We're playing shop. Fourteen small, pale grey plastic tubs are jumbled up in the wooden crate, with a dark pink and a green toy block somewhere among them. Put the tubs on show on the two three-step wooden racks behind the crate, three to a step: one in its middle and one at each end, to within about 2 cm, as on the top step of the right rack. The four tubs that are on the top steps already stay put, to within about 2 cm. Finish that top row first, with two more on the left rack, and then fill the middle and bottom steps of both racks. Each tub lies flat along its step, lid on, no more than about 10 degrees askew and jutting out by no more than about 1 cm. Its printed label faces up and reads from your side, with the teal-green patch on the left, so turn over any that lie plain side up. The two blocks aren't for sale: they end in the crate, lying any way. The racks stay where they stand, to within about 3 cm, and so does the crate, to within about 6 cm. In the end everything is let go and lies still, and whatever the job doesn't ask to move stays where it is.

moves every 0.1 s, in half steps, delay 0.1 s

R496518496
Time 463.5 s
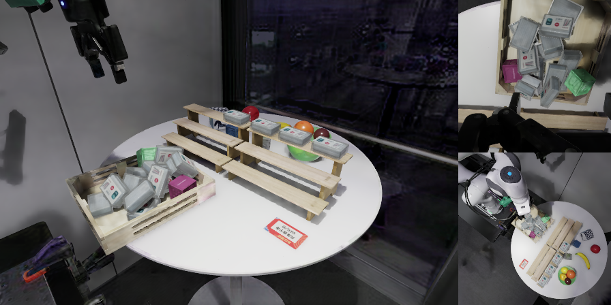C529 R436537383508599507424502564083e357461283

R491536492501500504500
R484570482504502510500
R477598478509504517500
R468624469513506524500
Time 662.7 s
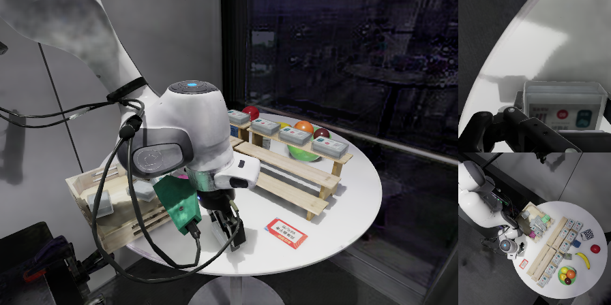C529 R495615348511599507450500587076e413466319

R491386538499496501490
R490368574497490500490
R491364602499488499490
R493390629497486497490
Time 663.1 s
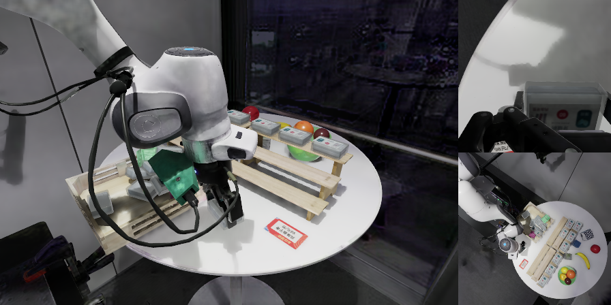C529 R493600355510599509447498584076e404462315

R497420642496484499490
R500456647493484499490
R506480647493484499490
R511496641493486499490
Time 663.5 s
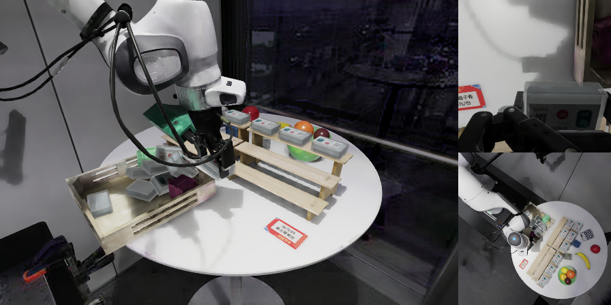C529 R487584379509599511437497578076e397460315

R518508640493488499490
R524516634491488497490
R525518632491490497490
R525518627491492497490
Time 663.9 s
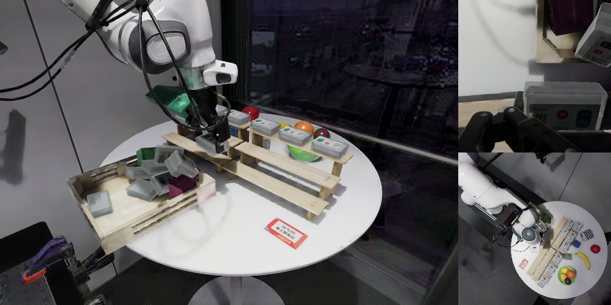C529 R485582395509599512432497573076e399461320

R525516621493492499490
R526514614493494499490
R527512607493496496490
R533518598493498496490
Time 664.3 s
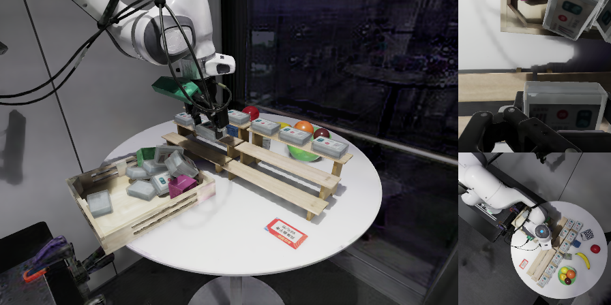C529 R483580414507599513427497568076e403465328

R536526596493498496490
R544540581493500496490
R551554571493502496490
R556562557493502496490
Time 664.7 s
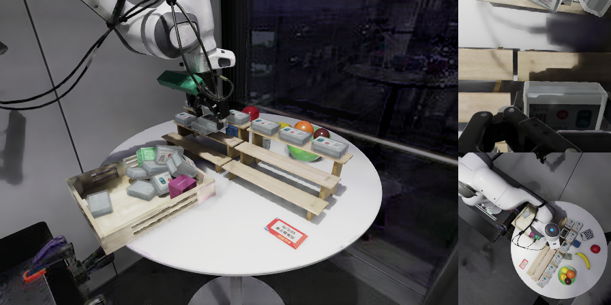C529 R484580423507599513425497566076e406468333

R558566550493504496490
R553562543493504496490
R550556537494504497490
R544550532494504497490
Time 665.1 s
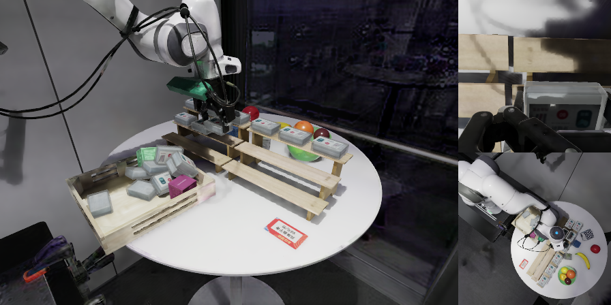C529 R488586429507599512425497566076e411473338

R539546526493504496490
R533538521493504496490
R530534515493504496490
R527530512494504494490
